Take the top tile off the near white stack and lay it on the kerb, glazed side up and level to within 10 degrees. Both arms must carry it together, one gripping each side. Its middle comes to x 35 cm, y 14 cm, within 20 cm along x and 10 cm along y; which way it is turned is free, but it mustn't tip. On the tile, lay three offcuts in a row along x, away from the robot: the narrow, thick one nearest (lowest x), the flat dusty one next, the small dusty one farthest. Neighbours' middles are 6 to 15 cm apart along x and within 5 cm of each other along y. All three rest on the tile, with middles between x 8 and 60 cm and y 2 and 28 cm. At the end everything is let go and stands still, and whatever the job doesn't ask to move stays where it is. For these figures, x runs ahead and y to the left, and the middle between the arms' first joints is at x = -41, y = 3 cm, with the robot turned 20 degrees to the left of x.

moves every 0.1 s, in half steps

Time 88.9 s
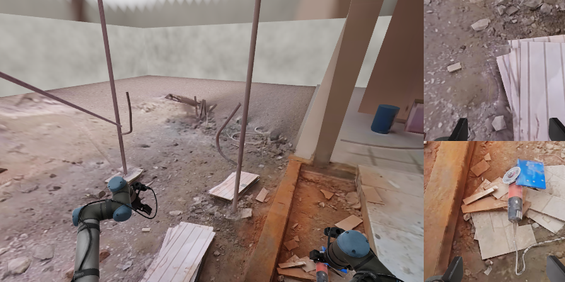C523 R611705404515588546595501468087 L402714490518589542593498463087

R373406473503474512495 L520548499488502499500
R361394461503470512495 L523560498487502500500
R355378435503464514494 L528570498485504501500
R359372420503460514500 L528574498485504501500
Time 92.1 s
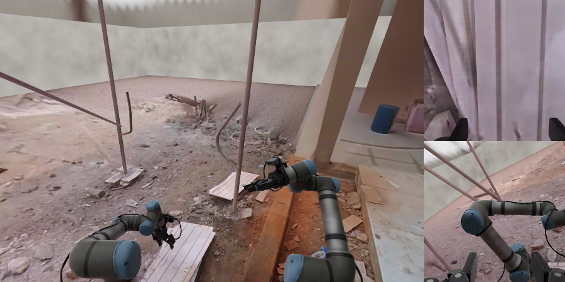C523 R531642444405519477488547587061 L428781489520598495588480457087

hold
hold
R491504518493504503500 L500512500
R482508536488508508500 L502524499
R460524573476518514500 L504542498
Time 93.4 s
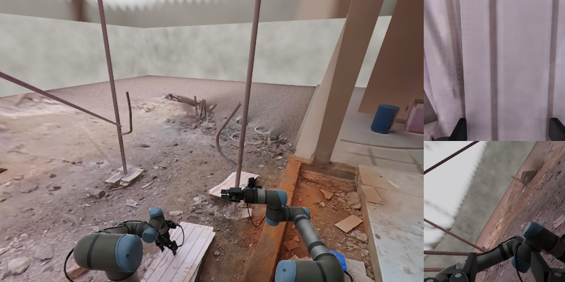C523 R505679483401501514508588547061 L432792487520598495588480457088

R441636540467524492500 L525498488
R441650524465524488495 L525498488
R443658516464526486495 L523496489
R447668501465524483494 L521496492
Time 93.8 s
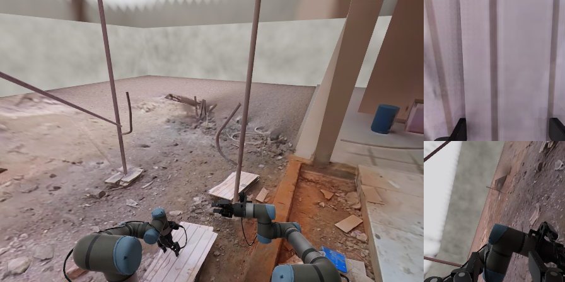C523 R495707488405513528520595525056 L436792485520598495588480457088

R451672490469524482500 L515496495
R456676474470522479500 L508498498
R463674465471522476500 L504498500
R472668451473518476500
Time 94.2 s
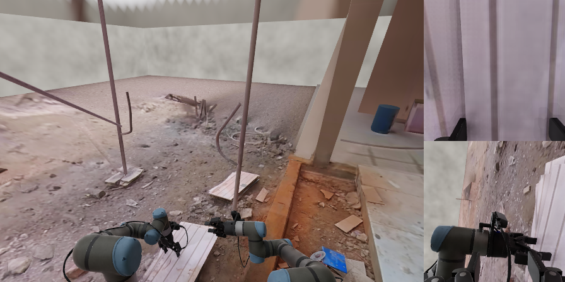C523 R487739484412532536535594502054 L437792484520598495588480457088

R477664444474516475500
R486652435476514474500
R490642434479512475500
R499624434482510476500
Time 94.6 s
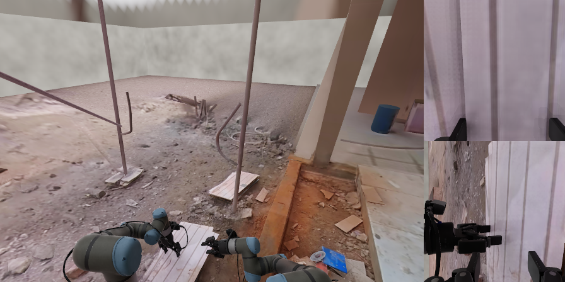C523 R485764474421549537547587487054 L437792484520598495588480457088

R501612437485508478500
R506592444486508480500
R504574449489506483500
R505548464492504488500
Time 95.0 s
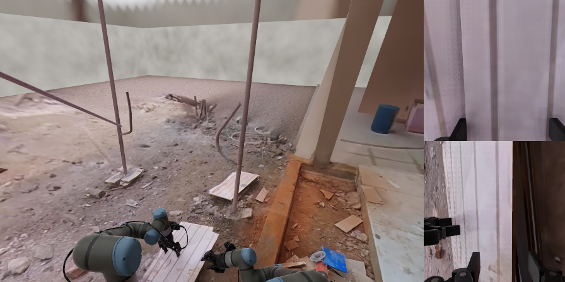C523 R485782464430562536557579476054 L437792484520598495588480457088

R504532476497502493500
R504512489
R502504495
hold
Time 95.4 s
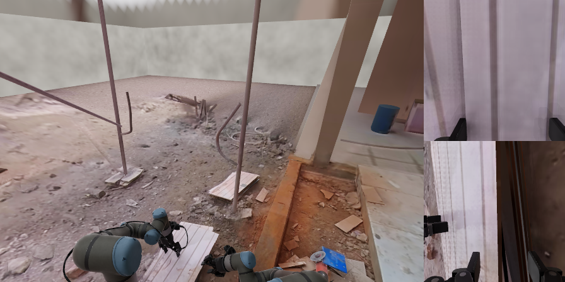C523 R485786461432564535559576475054 L438792484520598495588480457088

hold
hold
R495500503500500500484 L492490506
R489504505500500500484 L480482510
R477510511500500500477 L456472519495500489460
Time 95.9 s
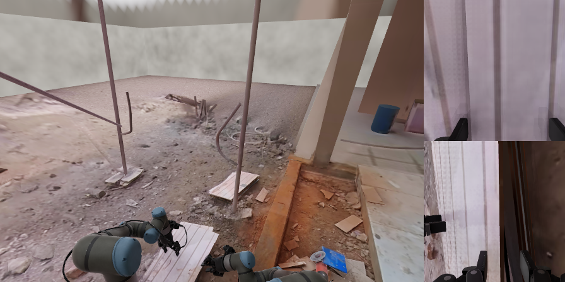C523 R485786461432564535559577475039 L437791485520598495588479457087

R469518515500500500492 L438470523490500478460
R466518517500500500493 L421474529482498458460
R471516514 L416482529477498444472
R480510510 L415490530474496437488
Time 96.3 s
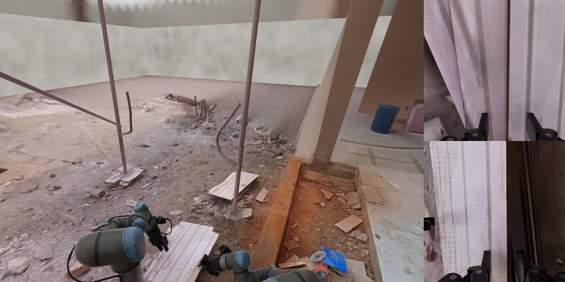C523 R479789463432564535559577475031 L423786489546587484579452462042

R487506506 L416492529475496439495
R495502504500500500470 L427496524477496449500
R497502504500500500470 L437500522479498452500
R499500503500500500471 L456510515483500461500
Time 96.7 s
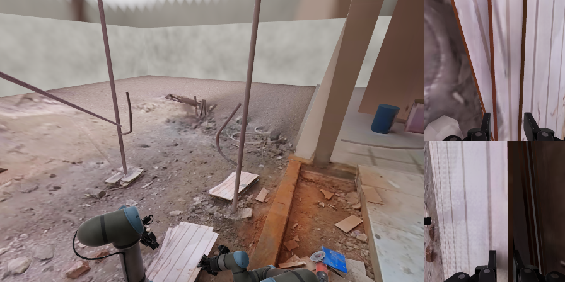C523 R478790464432564535559576475019 L411785493569568475561426471040

R499500503500500500482 L466514512486500467500
R498500501500500500482 L481520507489498477500
R498500501500500500482 L486522507490498478500
R496492502 L491524504491498482500
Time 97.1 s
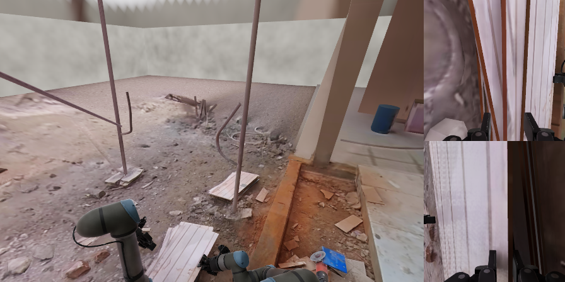C523 R478790464432564535559576475019 L407789495581550470546414479040

R495484504 L491524504493500481500
R483476511 L494518501494500487500
R471472518500496500490 L494514501496500491500
R452480530501494502490 L496506500
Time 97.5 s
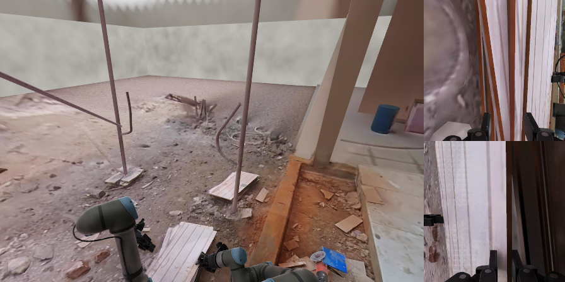C523 R475787466432565535559576475017 L406792495585543469539410482040

R444494536500490500483 L496504502
R438502537500490500484
R441500535500490500484
R455502526500494500490
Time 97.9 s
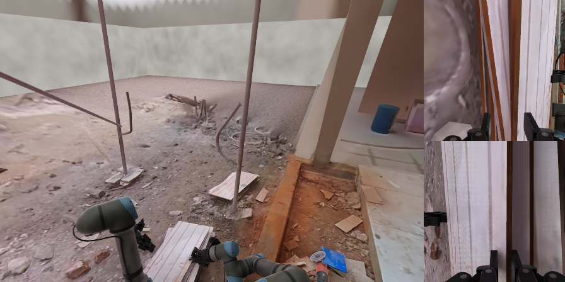C523 R464786473430564531561576478016 L406792495585543469539410482040

R469500519
R486500507
R495500503
hold
